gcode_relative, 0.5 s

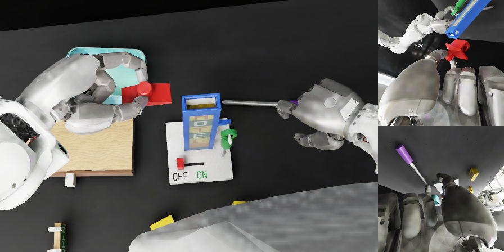R 408 -189 94, 16 12 -98, -92 -35 -19, 33, tips -47 -75 198, -45 -117 198, -24 -79 96, -4 -83 91, 16 -88 80. L 432 79 318, -3 -82 -56, 100 -3 0, 17, tips -41 81 194, -42 107 195, -25 76 99, -5 79 94, 14 82 84. Camera 191 54 871, 31 -5 -95, -17 -99 0

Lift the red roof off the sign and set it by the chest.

T1 G91 G1 X-18.7 Y15.9 Z10.3 A-9.9 B-2.9 C9.6 S36.0
T2 G91 G1 X4.0 Y20.2 Z-14.1 A0.1 B0.1 C1.6 S11.4
